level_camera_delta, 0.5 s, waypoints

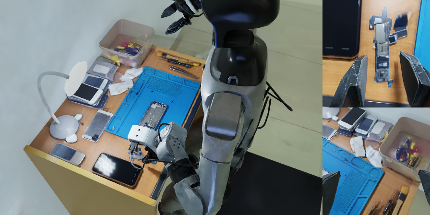R 15 654 828, -79 59 -15, -13 7 99, 82. L -43 833 442, -44 89 15, 30 -1 95, 33. Camera 859, 0 80 60, 100 0 0

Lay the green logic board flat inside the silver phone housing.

L500513499499501500499
